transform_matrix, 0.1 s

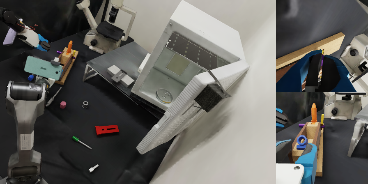R 436 63 111, 88 43 -23, 44 -90 2, 35. L 541 236 92, 67 -13 -73, 69 46 55, 0. Camera -174 -509 867, 74 13 -66, 47 -80 37
right matrix: 0.197 0.441 0.876 0.436 0.118 -0.897 0.426 0.063 0.973 0.019 -0.229 0.111; gripper: 0.035
left matrix: -0.268 0.694 0.668 0.541 0.879 0.460 -0.126 0.236 -0.395 0.553 -0.734 0.092; gripper: 0.000

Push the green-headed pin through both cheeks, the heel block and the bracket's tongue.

right matrix: 0.173 0.441 0.881 0.424 0.094 -0.898 0.431 0.057 0.980 0.008 -0.197 0.131; gripper: 0.036
